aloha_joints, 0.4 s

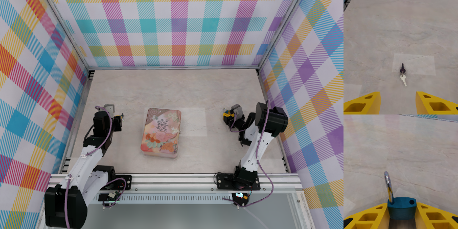R joints -17 122 25 70 -44 -20, 382 -311 14, 83 46 -32, 49 -87 1, 24. L joints -4 49 23 -9 -8 -5, 290 304 136, 82 7 -57, 8 -100 0, 34. Camera -167 -3 959, 50 1 -87, 0 -100 -1
[-0.072, 0.863, 0.405, -0.154, -0.135, -0.090, 0.36, -0.302, 2.135, 0.445, 1.229, -0.773, -0.345, 0.26]

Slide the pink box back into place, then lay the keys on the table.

[-0.072, 0.863, 0.405, -0.154, -0.135, -0.090, 0.37, -0.302, 2.135, 0.445, 1.229, -0.773, -0.345, 0.39]
